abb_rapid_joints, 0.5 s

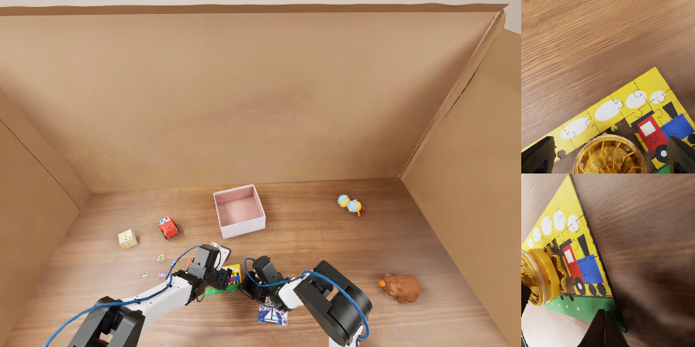R joints 38 105 32 25 -22 69, 259 31 14, 27 68 -68, -27 -62 -73, 1. L joints -25 88 37 -6 0 1, 307 102 47, 48 -23 -85, -43 -90 0, 71. Camera -47 -32 909, 70 -3 -72, -6 -100 -1
T_ROB_R: MoveAbsJ [38.2,104.6,32.5,25.1,-22.0,69.4], vmax, fine, tool0;
T_ROB_R: g_MoveTo 1.4;
T_ROB_L: MoveAbsJ [-25.3,88.2,36.6,-6.2,-0.1,0.5], vmax, fine, tool0;
T_ROB_L: g_MoveTo 71.1;

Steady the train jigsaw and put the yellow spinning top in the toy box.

T_ROB_R: MoveAbsJ [38.2,105.1,32.7,23.7,-21.7,69.0], vmax, fine, tool0;
T_ROB_R: g_MoveTo 1.1;
T_ROB_L: MoveAbsJ [-25.1,89.6,34.5,-6.3,-0.3,0.7], vmax, fine, tool0;
T_ROB_L: g_MoveTo 71.6;
